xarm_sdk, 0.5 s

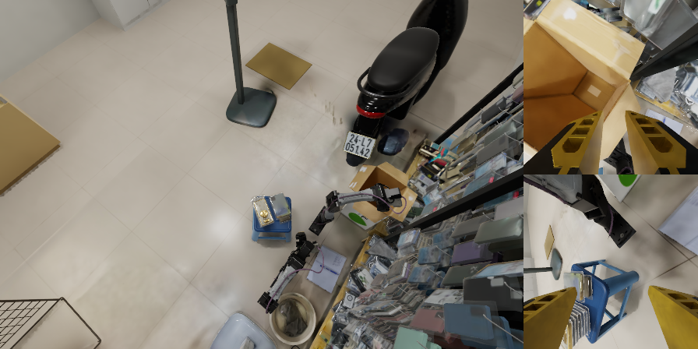R -23 -6 182, -16 67 -72, 65 -48 -59, 92. L 249 429 305, 41 25 -88, 52 -85 1, 28. Camera -58 -395 1801, -25 34 -91, 80 60 0
right.set_servo_cartesian([-23.0, -6.5, 182.0, -140.8, -21.2, 37.5])
right.set_gripper_position(832)
left.set_servo_cartesian([248.6, 428.6, 305.1, 179.5, -28.8, 31.9])
left.set_gripper_position(250)

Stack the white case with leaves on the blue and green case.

right.set_servo_cartesian([64.3, 1.2, 172.6, -148.5, -30.3, 20.9])
right.set_gripper_position(843)
left.set_servo_cartesian([248.7, 428.6, 305.2, 179.5, -28.8, 31.9])
left.set_gripper_position(255)
